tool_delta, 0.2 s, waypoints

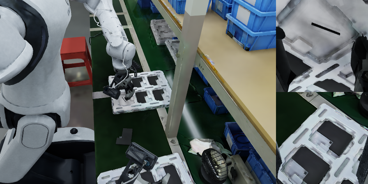R 47 552 279, 54 38 76, 81 0 -58, 81. L -67 675 728, -1 100 -1, -84 0 54, 61. Camera 726, 0 67 74, 100 0 0

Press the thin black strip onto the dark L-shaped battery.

R500500500500500500499 L496500500500498519499
